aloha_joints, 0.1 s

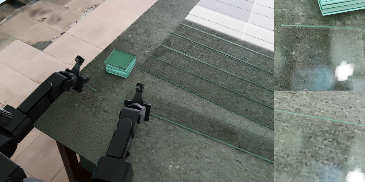R joints -30 -4 18 -62 -4 0 37, 619 -41 47, 78 23 -58, 30 -95 2, 8. L joints 25 -6 -1 70 6 -4 -41, 609 233 50, 81 -4 -59, -5 -100 -1, 10. Camera -83 -476 1055, 56 36 -75, 55 -84 0
[0.445, -0.109, -0.023, 1.215, 0.107, -0.062, -0.716, 0.10, -0.529, -0.072, 0.309, -1.076, -0.073, -0.004, 0.647, 0.08]

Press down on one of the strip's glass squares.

[0.501, -0.111, -0.026, 1.133, 0.112, -0.078, -0.707, 0.09, -0.594, -0.112, 0.321, -0.972, -0.077, 0.008, 0.634, 0.09]
